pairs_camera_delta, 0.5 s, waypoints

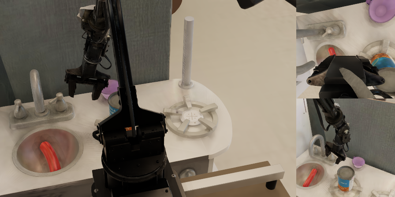R -148 -14 1062, -28 75 59, 95 13 29, 47. Camera 769, 0 -77 -63

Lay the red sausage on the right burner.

position x=-17 y=+49 z=-58 rotation rx=+6.5 ry=-1.0 rz=-20.0 grip=+1
